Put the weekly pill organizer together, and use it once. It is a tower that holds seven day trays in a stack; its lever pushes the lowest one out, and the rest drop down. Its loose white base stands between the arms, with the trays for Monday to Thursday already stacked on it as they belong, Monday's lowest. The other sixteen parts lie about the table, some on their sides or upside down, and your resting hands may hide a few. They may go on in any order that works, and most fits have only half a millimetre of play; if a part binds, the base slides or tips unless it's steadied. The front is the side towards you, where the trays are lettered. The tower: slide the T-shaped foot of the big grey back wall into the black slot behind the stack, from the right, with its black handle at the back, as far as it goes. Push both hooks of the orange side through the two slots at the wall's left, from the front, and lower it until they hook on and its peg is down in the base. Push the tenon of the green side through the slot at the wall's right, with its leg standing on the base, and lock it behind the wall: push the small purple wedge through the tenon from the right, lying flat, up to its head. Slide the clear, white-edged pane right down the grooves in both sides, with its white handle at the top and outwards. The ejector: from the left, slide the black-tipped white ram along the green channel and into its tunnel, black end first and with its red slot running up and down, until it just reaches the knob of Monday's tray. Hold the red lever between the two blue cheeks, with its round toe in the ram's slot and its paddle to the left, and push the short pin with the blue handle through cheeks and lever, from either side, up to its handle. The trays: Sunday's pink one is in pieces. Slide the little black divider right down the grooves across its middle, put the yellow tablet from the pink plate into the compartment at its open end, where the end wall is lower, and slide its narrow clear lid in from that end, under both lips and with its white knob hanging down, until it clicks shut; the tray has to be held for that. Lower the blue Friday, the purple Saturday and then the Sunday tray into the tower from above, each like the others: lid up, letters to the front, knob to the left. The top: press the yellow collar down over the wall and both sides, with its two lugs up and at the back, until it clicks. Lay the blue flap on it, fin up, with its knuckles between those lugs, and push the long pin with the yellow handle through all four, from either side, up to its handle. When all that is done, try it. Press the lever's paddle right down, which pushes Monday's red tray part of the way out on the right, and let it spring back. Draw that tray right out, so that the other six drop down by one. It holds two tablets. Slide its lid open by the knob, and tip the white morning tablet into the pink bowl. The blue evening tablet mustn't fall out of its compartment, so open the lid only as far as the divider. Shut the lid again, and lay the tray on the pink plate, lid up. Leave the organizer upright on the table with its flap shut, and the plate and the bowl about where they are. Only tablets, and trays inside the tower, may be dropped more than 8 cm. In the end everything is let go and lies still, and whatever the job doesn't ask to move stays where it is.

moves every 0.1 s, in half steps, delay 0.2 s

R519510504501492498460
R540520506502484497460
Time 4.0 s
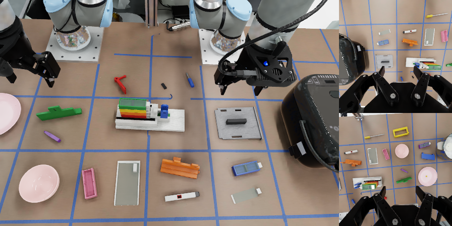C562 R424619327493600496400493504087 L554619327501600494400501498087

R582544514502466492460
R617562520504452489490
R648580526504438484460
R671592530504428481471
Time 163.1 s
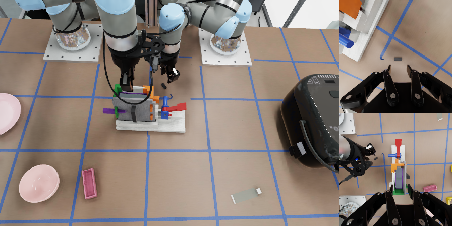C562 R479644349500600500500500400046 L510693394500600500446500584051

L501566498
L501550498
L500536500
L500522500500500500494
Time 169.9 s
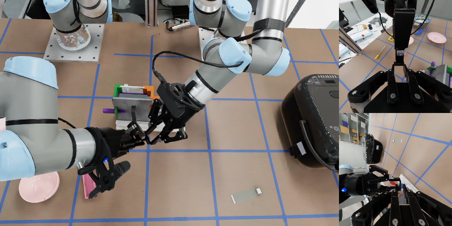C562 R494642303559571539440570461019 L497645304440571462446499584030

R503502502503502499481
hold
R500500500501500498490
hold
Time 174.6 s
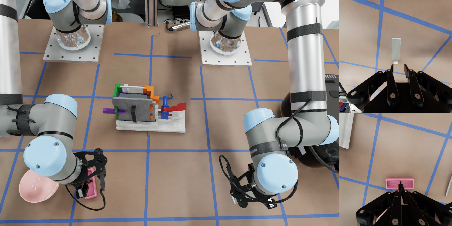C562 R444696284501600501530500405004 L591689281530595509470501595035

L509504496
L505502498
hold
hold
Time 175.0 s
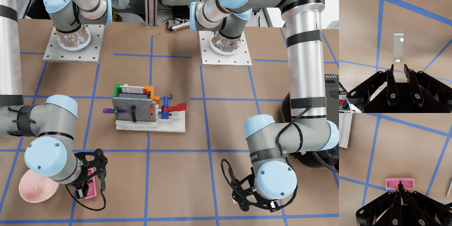C562 R444697284501600501530500405004 L594691280533594510471500596035

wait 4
R500502500
R500506500
R500508500
R500510500
R500512500
R500512500
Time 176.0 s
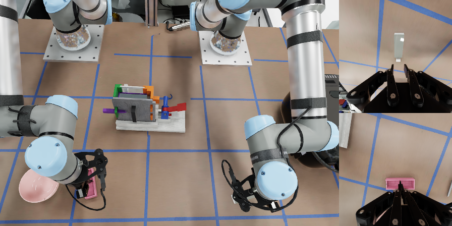C562 R444697284501600501530500404004 L594691280533594510470500595035

R500510500
R500506500
R500504500
hold
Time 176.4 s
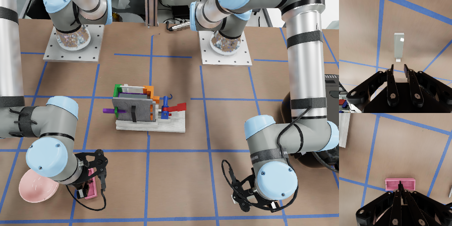C562 R444699284501600501530500404004 L594691280533594510470500595035

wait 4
R500506500
R500512500
R500516500
R500520500
R500520500
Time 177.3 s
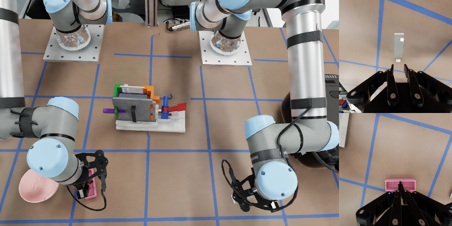C562 R444700284501600501530501404004 L594691280533594510470500595035

R500520500
R500516500
R500510500
R500506500
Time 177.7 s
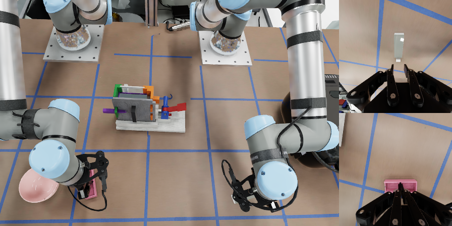C562 R444702284501600501530501404004 L594691280533594510470500595035

hold
hold
hold
hold
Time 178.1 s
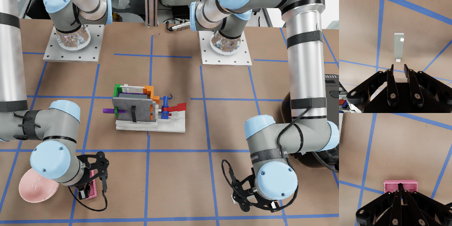C562 R444703284501600501530500404004 L594691280533594510470500595035

R500500500500500500514
R500500500500500500508
R500500500500500500508
R500498500500500500508
hold
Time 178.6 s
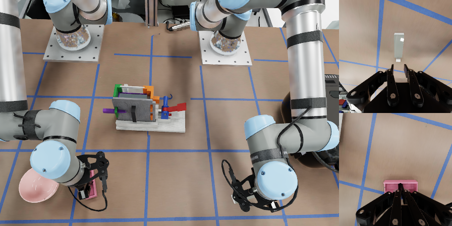C562 R444703284501600501530500404007 L594691280533594510470500595035

hold
hold
hold
R501476498
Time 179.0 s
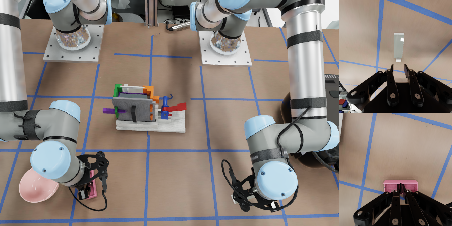C562 R444703284501600501530501404012 L594691280533594510470500595035

R501456498
R473432515500500500523
R447414530500500500523
R404416556500498500523
R370422576500498500523
R348430591500500500513
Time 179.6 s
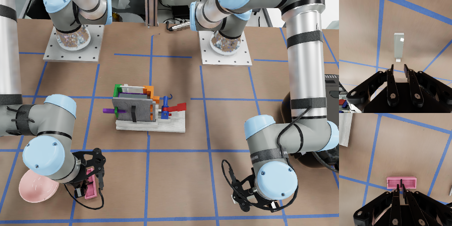C562 R442696285501600501530501404017 L594691280533594510470500595035

R333436601
R326442606
R323446607
R319454610
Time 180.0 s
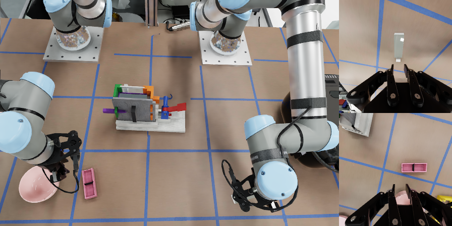C562 R424687295501600501530501405035 L594691280533594510470500595035

R319462610
R318476611
R317488613
R317504613
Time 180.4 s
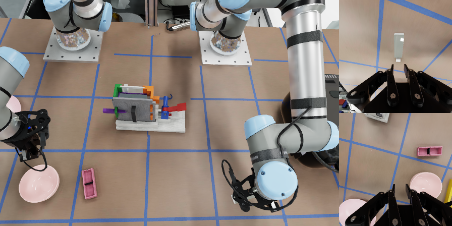C562 R403681308501600501530501404035 L594691280533594510470500595035

R316516612
R317528610
R317536610499498502500
R325538608
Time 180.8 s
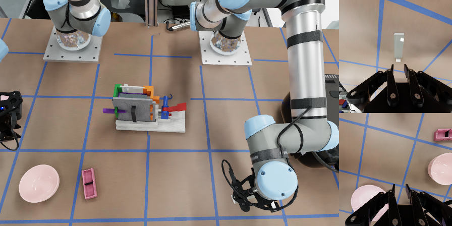C562 R380681321501600501530501404035 L594691280533594510470500595035

R331540605
R351536593
R369532583
R398526564
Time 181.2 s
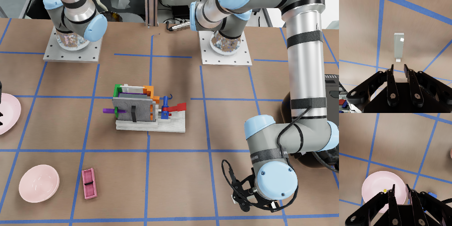C562 R359685334500600501530500405035 L594691280533594510470500595035

R420520549
R448512531
R469508519
R484506512
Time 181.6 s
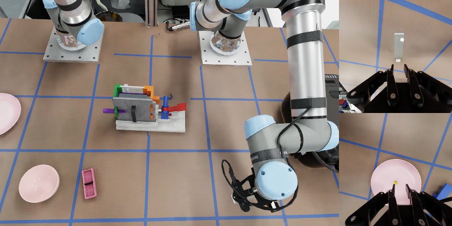C562 R345688342500600500530500405035 L594691280533594510470500595035

R493504505
R496504503
hold
hold
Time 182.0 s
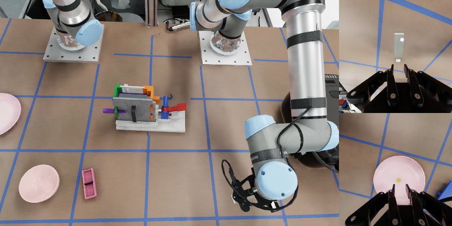C562 R343689344500600500530500405035 L594691280533594510470500595035

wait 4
R502518501
R502536501
R502556501
R501572503
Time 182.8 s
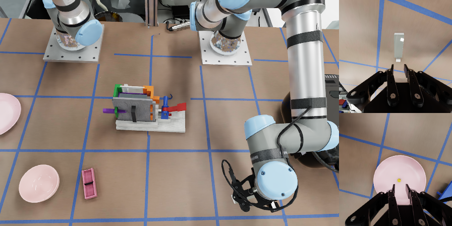C562 R342690344500600500530500405035 L594691280533594510470500595035

R499570502
R499564502
R500550500
R500536500
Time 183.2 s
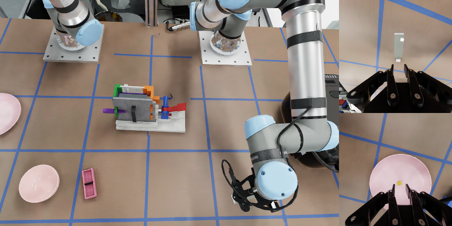C562 R342698344500600500530500405035 L594691280533594510470500595035

R500524500500500500494
R500514500500500500494
R500508500500502500465
R500504500500502500465
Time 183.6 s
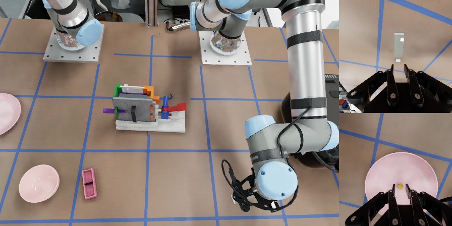C562 R342702344500600500530500405035 L594691280533594510470500595035

R500502500500500500468
R500500500500500500471
R500500500500500500480
R500500500500500500486
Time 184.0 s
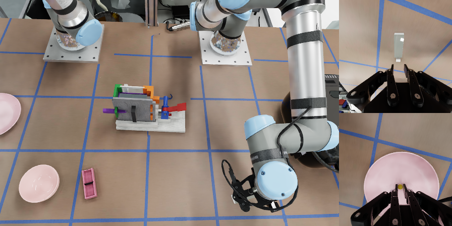C562 R342703344500600500530500405017 L594691280533594510470500595035

R500500500500500500486
R500500500500500500486
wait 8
R500478500
R500458500
R524430486
R547408474
R593416449
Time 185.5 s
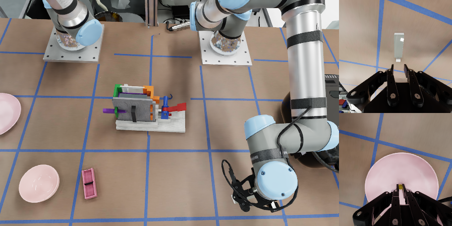C562 R343702344500600501530501405014 L594691280533594510470500595035

R631430426
R660446411
R678456403
R688464397
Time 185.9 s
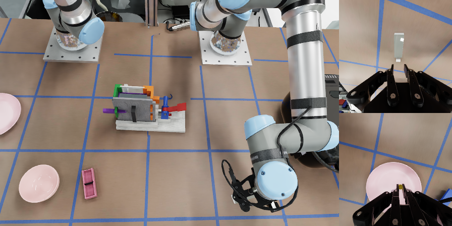C562 R352692339500600501530501405014 L594691280533594510470500595035

R692468394
R697478395
R697484395
R698494396
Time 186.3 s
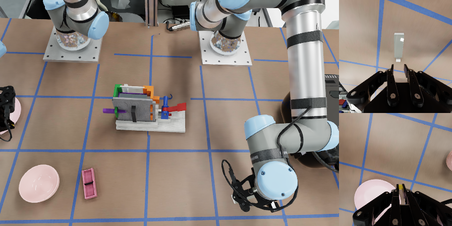C562 R374688327500600501530501405014 L594691280533594510470500595035

R699502394
R699510394
R699516394
R697522395
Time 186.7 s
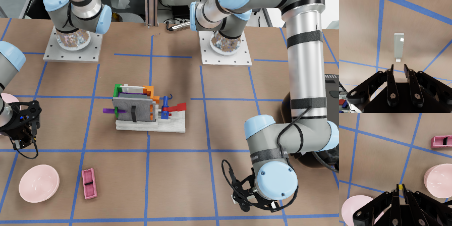C562 R397687314500600501530501405014 L594691280533594510470500595035

R697524395
R684526401
R673524409
R640532427
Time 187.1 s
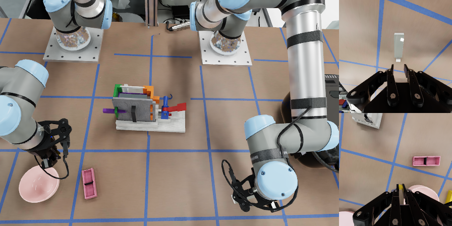C562 R421689301500600501530501405014 L594691280533594510470500595035

R610538442
R574542461
R545546477
R524534486
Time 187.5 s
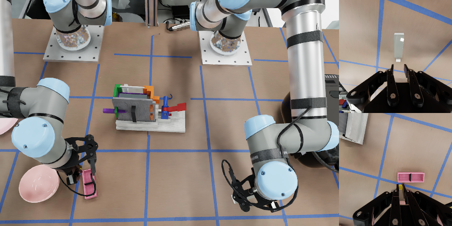C562 R438693292500600501530501405014 L594691280533594510470500595035

R511524492
R505514496
R504506497
hold
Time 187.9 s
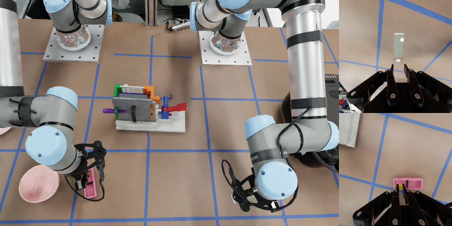C562 R442697290500600501530501405014 L594691280533594510470500595035

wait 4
R498506499
R498514499
R498520499
R498524499
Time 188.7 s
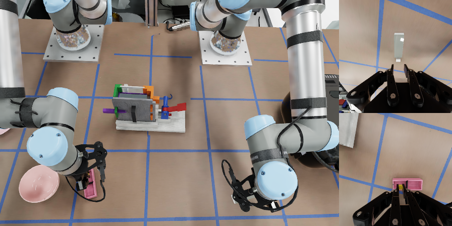C562 R443698289500600500530500405014 L594691280533594510470500595035

R499522502
R499516502
R499510502
R499506502
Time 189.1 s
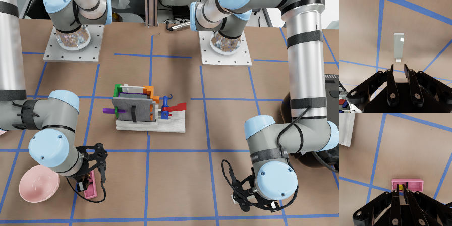C562 R443700289500600500530500405014 L594691280533594510470500595035

R499504502
hold
hold
R499500502500500500514
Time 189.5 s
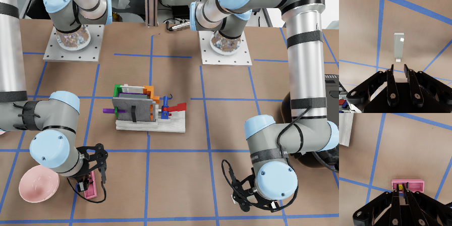C562 R443701289500600500530500405014 L594691280533594510470500595035

R499498502500500500506
R499498502500500500506
R498496499500500500506
R498496499500500500505
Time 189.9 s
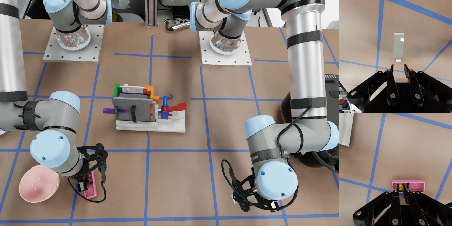C562 R443701289500600501530501405015 L594691280533594510470500595035

R498496499
R499496497
R501496498
hold
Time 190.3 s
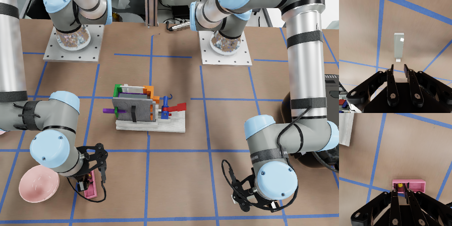C562 R442701290500600501530501405020 L594691280533594510470500595035

hold
hold
hold
hold
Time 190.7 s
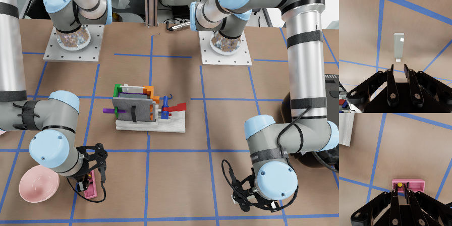C562 R442701289500600501530501405020 L594691280533594510470500595035

R500488500 L506516501
R500474500 L511534504
R500458500 L518556505
R500446500 L525574509
R500448500 L525574509
R500454500 L523568508
R500468500 L518552508
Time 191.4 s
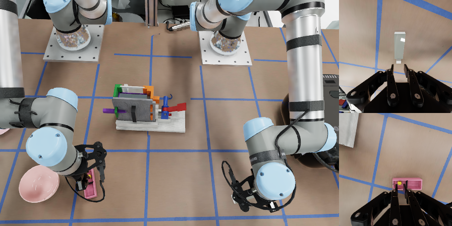C562 R442697289500600501530501405020 L596696280533594510470500595035

R500480500 L515540506
R500488500 L510526506
R500494500 L507518504
L505512503502502501465
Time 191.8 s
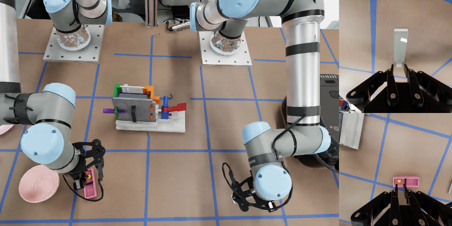C562 R442692289500600501530501405020 L598702281533594510470500595035

L503508502502502501465
L503506502502502501465
L501506503
L501504503500500500475
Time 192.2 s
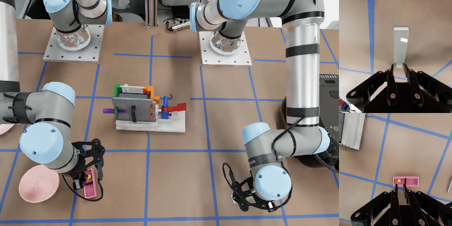C562 R442691289500600501530501405020 L598704281533594510471500596030

L501504503500500500482
L501504503500500500482
L501504503500500500482
hold
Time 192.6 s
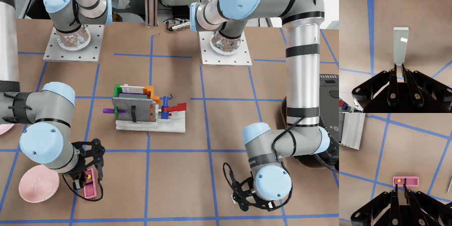C562 R442691289500600501530501405020 L598704281533594510471500596017

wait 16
R510492494502510492500 L501484503
R521484487507522483500 L501464503
R543468472518546469500 L478434502501498503490
R560454458527568456500 L456406496497498505490
R580440446544588447500 L407404489494496510490
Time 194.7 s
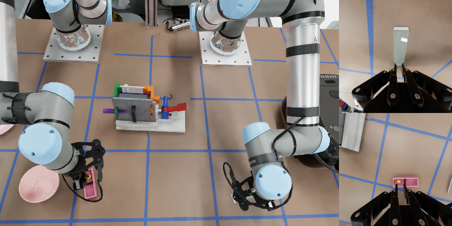C562 R444691289503600502526501404020 L599703281533594510471500596017

R594428438558600441500 L363414487491496516490
R602420433572606442500 L329428487490494522490
R606414429583606441500 L306436486489494524490
R607412427591604443500 L296442484490494526490
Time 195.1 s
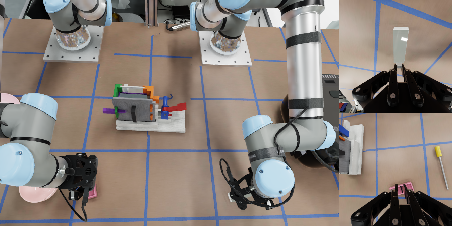C562 R453685283526596513495514401020 L590694281529595509470500595017

R607410424598602445500 L291444484489492528490
R603414427601592451500 L289446485489492528490
R596418430603582455500 L286446485489492528490
R584428437594566463500 L286446485489492528490
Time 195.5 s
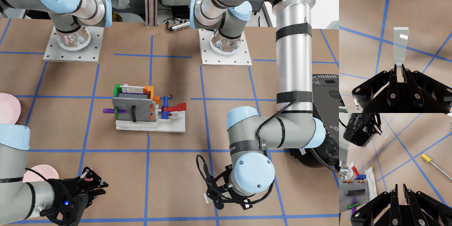C562 R466675275556578527464553423020 L566687279518598506468500595017

R572438444587554468500 L286446485489494528490
R555452455568540476500 L295448486490494526490
R542462466554528482500 L303452488490494526490
R526476478536518488500 L327460490492494523490
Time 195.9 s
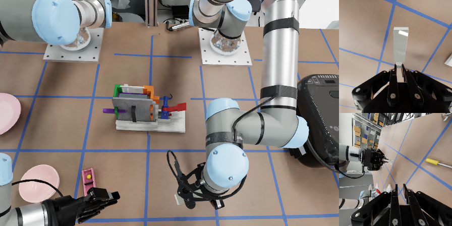C562 R477666268577554534458583463020 L541681277506600502465501594017

R515486485523510492500 L346464492493494521490
R508492493512506495500 L380472493496496516490
R505496496505502498500 L407478494498496512490
L437484497498498508490
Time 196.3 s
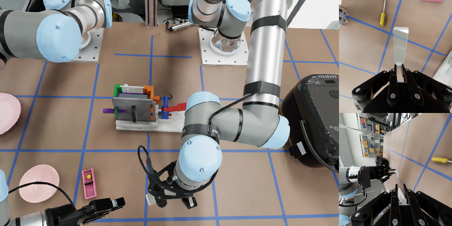C562 R481662265583543535461590482020 L519677276496600498462500593017

L462490499
L478494499
L487496499
L492496498
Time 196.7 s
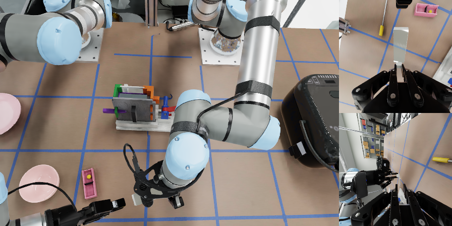C562 R481662264584542535461591484020 L511675275492600497461500592017

L496496500
hold
hold
hold
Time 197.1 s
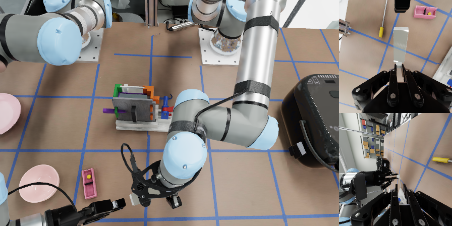C562 R481662264584542535461591484020 L510675275492600497461500592017

hold
R512508507
R526516515
R536520518
R544518520
R544518520
